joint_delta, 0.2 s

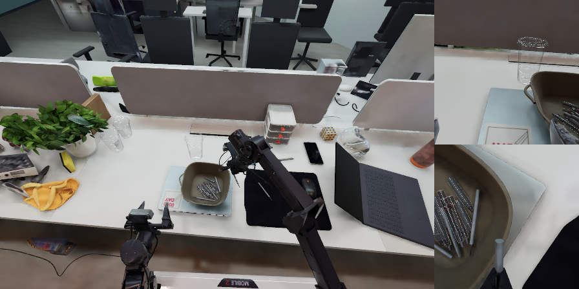R joints 35 140 153 -83 -2 12, 423 17 153, 23 24 -94, 42 -90 -13, 5. L joints 6 2 1 2 7 -5, 251 309 165, 100 0 -4, 0 -100 7, 86. Camera -43 72 859, 66 2 -75, 4 -100 1

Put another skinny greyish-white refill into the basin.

R554531492602505642495
